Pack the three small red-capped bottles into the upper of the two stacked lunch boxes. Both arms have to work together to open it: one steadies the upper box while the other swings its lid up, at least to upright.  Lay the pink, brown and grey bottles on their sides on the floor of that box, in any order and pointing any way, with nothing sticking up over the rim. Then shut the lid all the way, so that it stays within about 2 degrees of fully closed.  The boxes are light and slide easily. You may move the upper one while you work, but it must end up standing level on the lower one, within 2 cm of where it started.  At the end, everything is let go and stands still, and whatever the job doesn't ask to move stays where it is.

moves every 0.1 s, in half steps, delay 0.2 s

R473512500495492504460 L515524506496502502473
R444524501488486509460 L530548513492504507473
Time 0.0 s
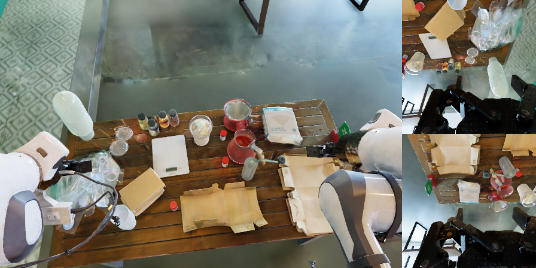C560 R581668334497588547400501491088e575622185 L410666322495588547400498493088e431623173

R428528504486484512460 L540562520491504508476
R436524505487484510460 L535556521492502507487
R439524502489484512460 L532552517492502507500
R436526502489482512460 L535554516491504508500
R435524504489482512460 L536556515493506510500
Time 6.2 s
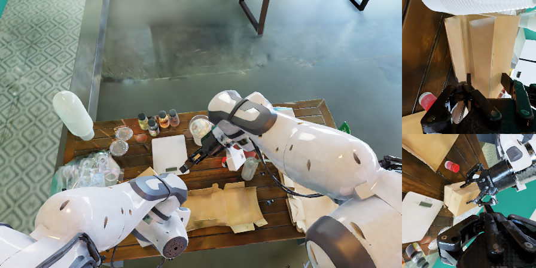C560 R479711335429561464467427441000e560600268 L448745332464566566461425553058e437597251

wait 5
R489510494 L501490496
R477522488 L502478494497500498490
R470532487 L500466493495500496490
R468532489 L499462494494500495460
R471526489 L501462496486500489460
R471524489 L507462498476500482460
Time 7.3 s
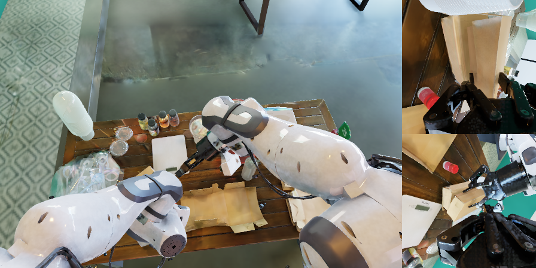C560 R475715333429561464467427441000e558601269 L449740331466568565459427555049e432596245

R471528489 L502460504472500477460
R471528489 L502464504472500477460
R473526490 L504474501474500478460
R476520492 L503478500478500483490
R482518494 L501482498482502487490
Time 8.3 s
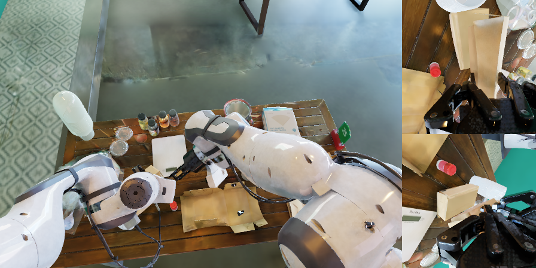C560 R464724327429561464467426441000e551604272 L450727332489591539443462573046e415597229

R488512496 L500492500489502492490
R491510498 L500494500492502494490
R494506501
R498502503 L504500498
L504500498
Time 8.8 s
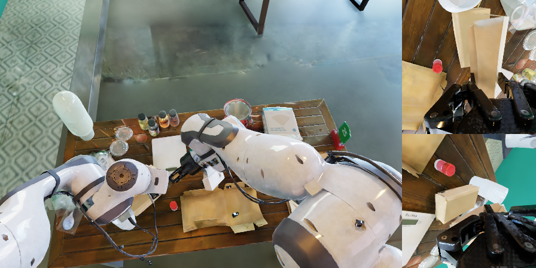C560 R462726326429561464467427441000e549605273 L449725333495595532441471575046e410598228

hold
hold
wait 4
R492506507503500500500 L499502502498498496490
R485510516 L500506503498498493490
R482512517 L500504503
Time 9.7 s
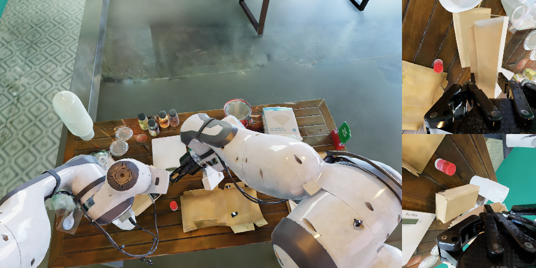C560 R461727327429561465467427440000e548605273 L449725332496595532441472575046e410598228

R486510515
R491506508
R494506508
R495506506
R494504508
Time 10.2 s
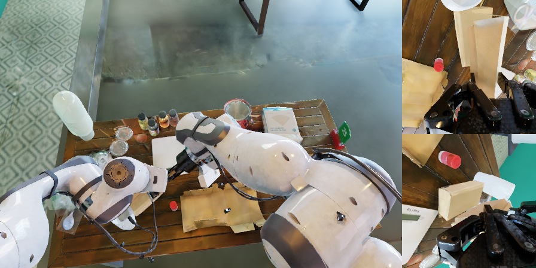C560 R459729330430562465467428440000e545607275 L449726333498595531440474575046e409598229

R495508506 L499496502493500492490
R498516503 L498492503485500486490
R499520502 L496488505480502483490
R500520503 L498486506482502484490
R500516503 L499488504484502485490
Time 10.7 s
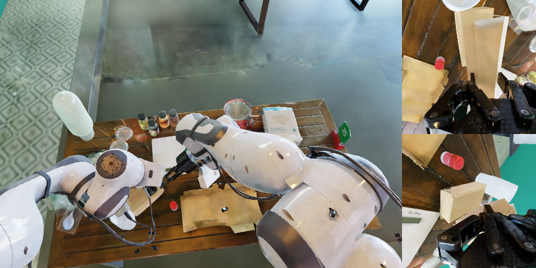C560 R458732329430562464467427440000e544608277 L448725334503597525438483576046e406599230

R500518503 L498490503484502485490e459514515
R498518503 L496490505482500484490e461516519
R496518505 L495490506482500484490
R495508506 L498494503490502490490
R496508505 L499496502492502491490
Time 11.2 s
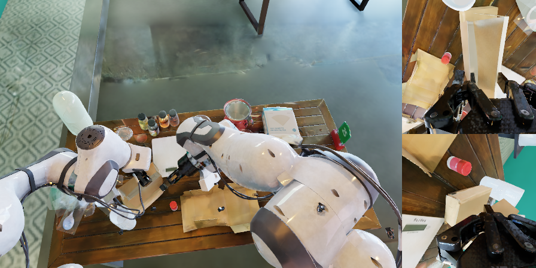C560 R459737329430562465467428440000e542610279 L446722336516598510437503577046e397602233

R496508505 L497498500488500489490
R496510505 L498494503487500488490
R495512506 L498494503487502490490
R495510506 L498496503487502490490
R495510506 L496496502487500490490
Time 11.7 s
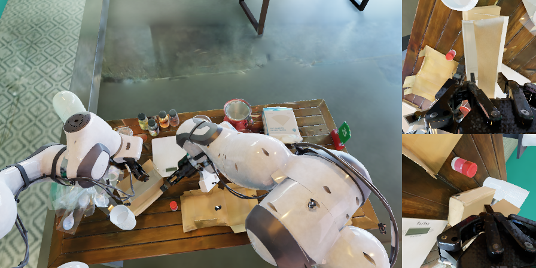C560 R459740329430562465467428440000e540612280 L445720338525597501438515577046e394604237

R495504506 L499498502492500494490
R496498505
R496496505 L501504496
R496496505 L501504496
R496496505 L501504496
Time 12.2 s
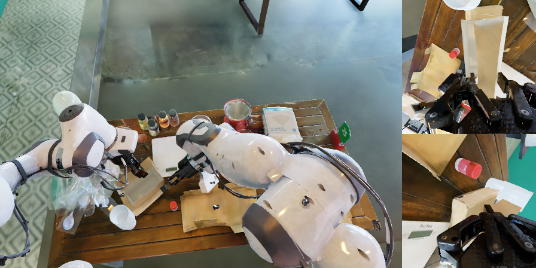C560 R459743330430562465467428440000e539613281 L444719339530595495439523576046e393604240

R496496505 L502504497
R496496505 L502502497
R496496505 L502502497
R496496505 L502502497
R496496505 L502502497
R510482490 L504502495499500502490
R523470472 L504502495
R519454477498500499500
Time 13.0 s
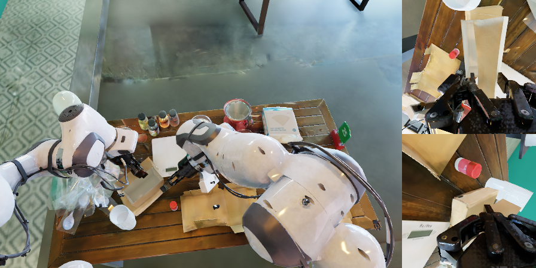C560 R459742329430562465467427440000e540612281 L444720339530595495439523576046e393604240

R509454492 L495496506
R498456503495498496500 L494498505
R498456499495500496500
R493468510488500489500
R483482520480498483500
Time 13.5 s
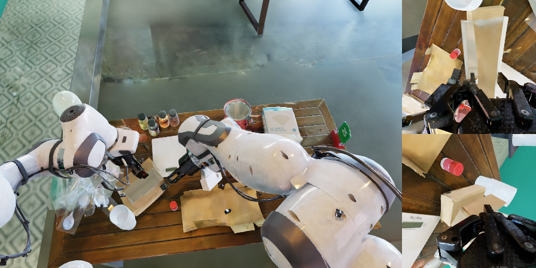C560 R460731328430562464466427441000e545608276 L445720338529595495439523575045e393604240

R481512523479496482500
R486528519482498484500
R499528504492500491500 L496498505494502495490
R504516495 L493494510487502488490
R507514490 L491492516480500483490
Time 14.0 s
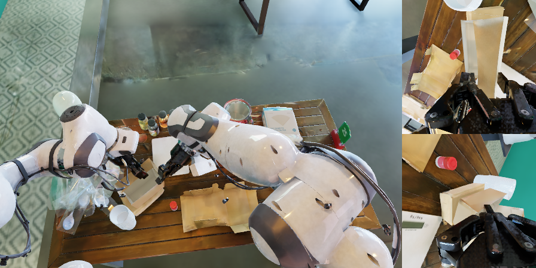C560 R456730333437564456456424452000e541611280 L444720338529595494439523576045e393604241

R506516492 L491494516482500484490
R504518495 L492498514482502484490
R504520495 L492498514482500484490
R502518497 L492496514483500482490
R502514497 L496496512485502484490
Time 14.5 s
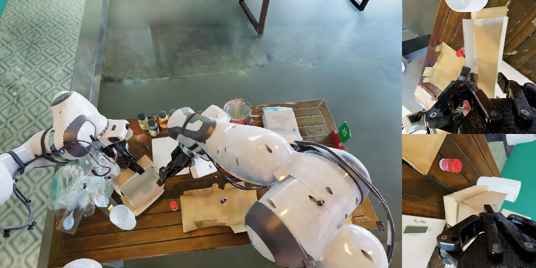C560 R457734332438564456456424452000e540612281 L441719341541589480443542570045e391607249

R502510497 L497498508488502489490
R502512497 L496498509488500489490
R502514497 L496498509487500488490
R502514497 L496500509487500488490
R502508497 L498500506495500494490
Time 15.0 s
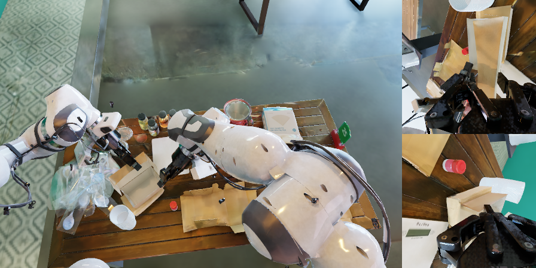C560 R457737332438564456456424452000e539614282 L439718344551581470449557565045e386612257

R501502496
R502502497 L502498497
R502502497
hold
hold
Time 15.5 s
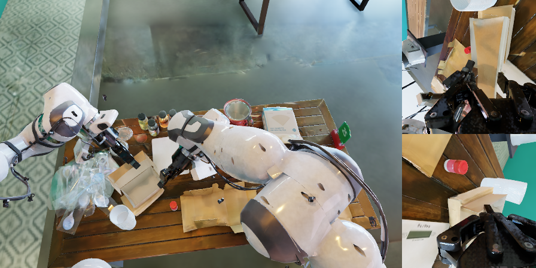C560 R457738332438564456456424452000e539614283 L439718344554578467451561563045e383615260

hold
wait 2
L502500501500500500514
L502498501500500500513
R513482510 L490478507500500500513
R524464518 L478458513500500500506
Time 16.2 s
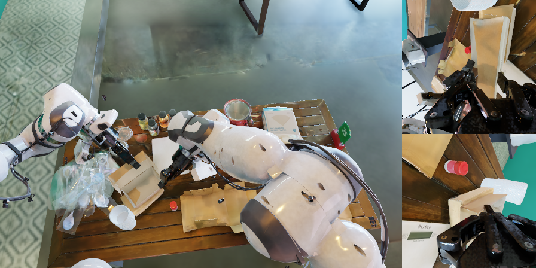C560 R457738331438564455456424452000e539614283 L439719344554577467451561562049e383615260

R533450522 L468446516
R533454519 L470448513
R516480509 L487472508
R503496500 L496490499
R495504496 L501504496
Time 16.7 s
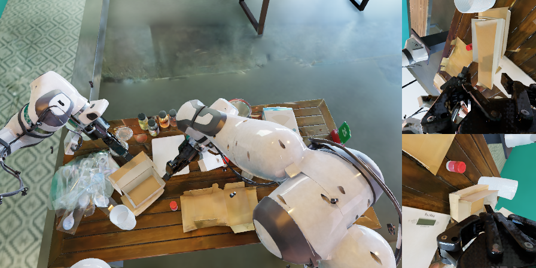C560 R463729336438564456456424452000e544611281 L434709348555577468451561563058e383615259

R497502500
hold
hold
hold
R522506514507492488539
R544512525513482475539
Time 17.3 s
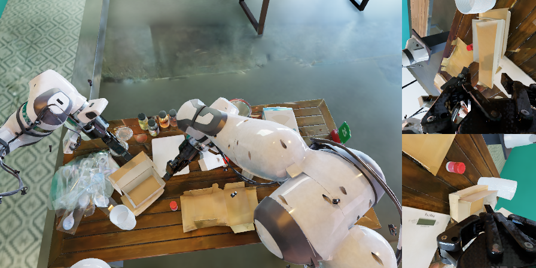C560 R464729336438564455456424452000e544610281 L433708348554577467451561562058e383615259

R553512532517480468537
R550512530515480469527
R553516529514480468518
R553512532513480470509
R552510531513480470500
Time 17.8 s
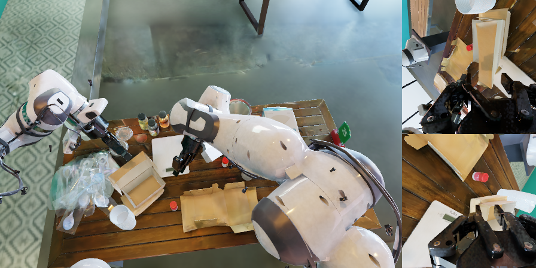C560 R475732342462582457450442436034e543611281 L433708348554577467451561562058e383615258

R555510531513480470500
R553512529514480468500
R552512531511480468500
R552510531511480468500
R553510532511480468500
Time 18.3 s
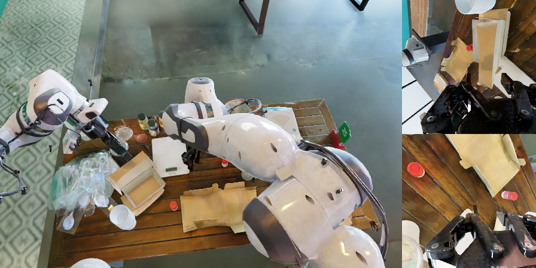C560 R489735351494593463450465420039e539613282 L433708348554577467451561562058e383614258

R553510532511478468500
R553510529509478467500
R547508530510482470500
R541506525508486476500
R533504519504488481500
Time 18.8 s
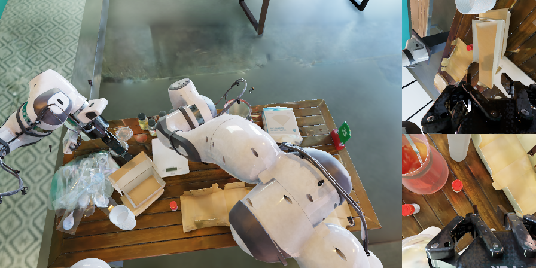C560 R503739359527593475460487409039e534617283 L433708348554577467451561562058e383614259

R519502512501492488500
R513502510503494490500
R516500509503494490500
R520502510503494490500
R516502509503494492500
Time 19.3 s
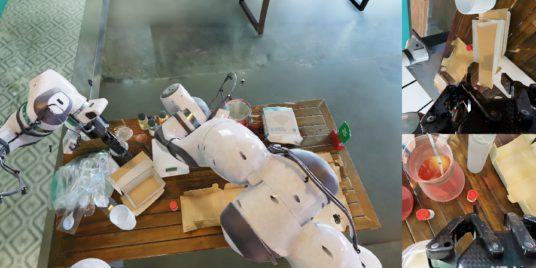C560 R509740363542589481467495406039e530620283 L433708348554577467451561562058e383614259

R513500510503494492500
R511502508502494491500
R512504507502496491500
R510502507502498494500
R505498504
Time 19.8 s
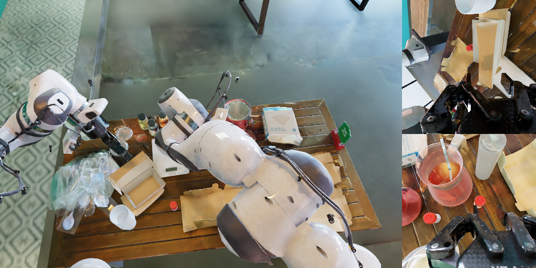C560 R513740365549586485472499404039e529621283 L433708348554577467451561562058e383614259

hold
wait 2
R508520496
R516542495
R518554496
R513546500
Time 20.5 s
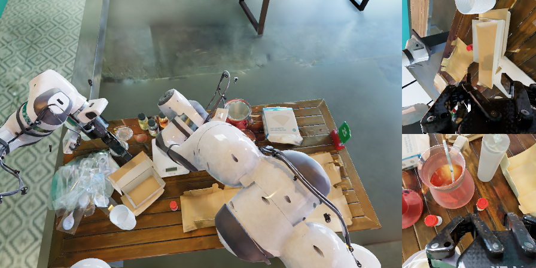C560 R515743365551585486472501404039e528622284 L433708348554577467451561562058e383614259

R506532499
R501516498
R501516498
R503516500
R504522498
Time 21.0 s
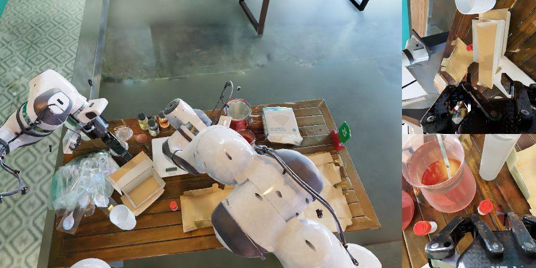C560 R518752364551585486473501404039e527625286 L433708348554577467451561562058e383614259

R503520500
R501516498
R503514500
R503516500
R500512500
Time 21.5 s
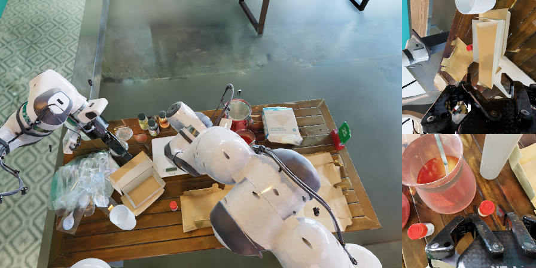C560 R519755364551585486473501404039e526626287 L433708348554577467451561562058e383614259

R497506500
hold
hold
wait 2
R500500500500500500461
R500500500500500500461
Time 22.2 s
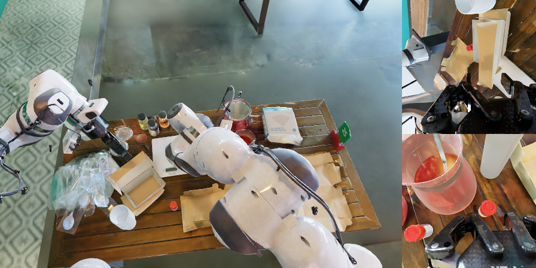C560 R519757364551585486472501404039e526627287 L433708348554577467451561562058e383614259

R500500500500500500463
R500500500500500500473
R500500500500500500475
R500500500500500500475
R489462502500500500475
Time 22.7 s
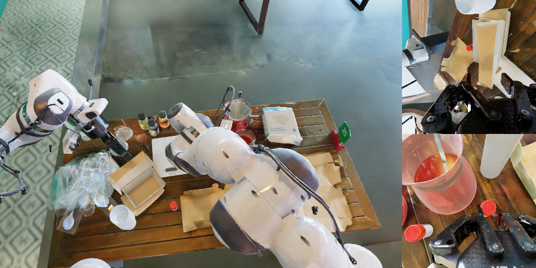C560 R519757364551585486472501404025e526626287 L433708348554577467451561562058e383614259

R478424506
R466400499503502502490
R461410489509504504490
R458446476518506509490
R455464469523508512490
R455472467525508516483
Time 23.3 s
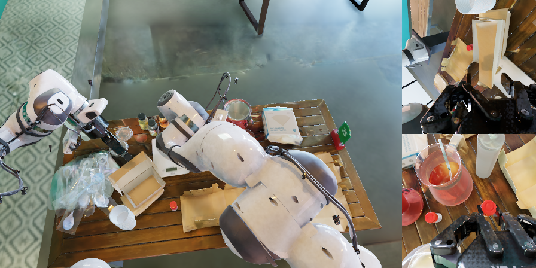C560 R511739364548587489470505405021e531619282 L433708348554577467451561562058e383614259

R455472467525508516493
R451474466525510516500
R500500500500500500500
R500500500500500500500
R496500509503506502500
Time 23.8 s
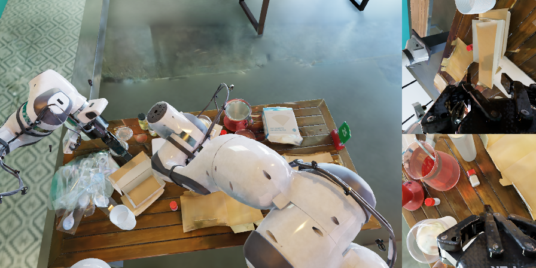C560 R498732356536593504462519409000e538609271 L433708348554577467451561562058e383614259

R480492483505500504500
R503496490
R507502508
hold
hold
